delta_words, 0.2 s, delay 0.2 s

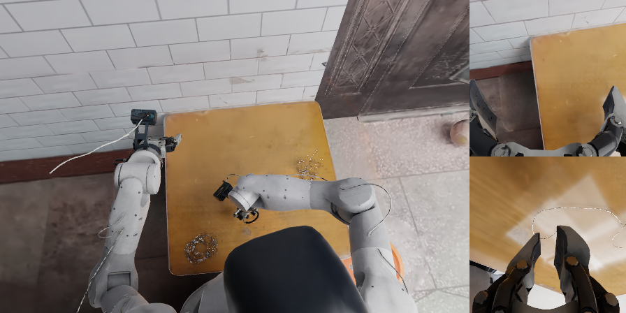R 24 1255 322, 0 100 -1, 65 0 76, 15. L -247 942 492, 3 58 81, 100 0 -3, 126. Camera 1300, -2 91 40, 100 2 0

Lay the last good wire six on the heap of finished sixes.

R right 46 down 1 away 28 tipaway 1 cw 3 open 1 L open 1
